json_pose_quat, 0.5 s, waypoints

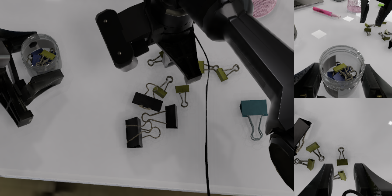R 380 -45 40, 2 2 -100, 90 43 3, 26. L 353 126 28, 50 -76 -41, -83 -56 2, 49. Camera 10 1 853, 34 -3 -94, 5 -100 5
{"right": {"position": [0.380, -0.045, 0.040], "rotation": [0.005, 0.533, 0.846, 0.013], "gripper": 0.026}, "left": {"position": [0.353, 0.126, 0.028], "rotation": [0.263, 0.743, -0.389, 0.477], "gripper": 0.049}}

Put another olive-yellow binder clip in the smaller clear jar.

{"right": {"position": [0.381, -0.049, 0.013], "rotation": [0.000, 0.528, 0.849, -0.001]}, "left": {"rotation": [0.264, 0.744, -0.388, 0.476], "gripper": 0.044}}
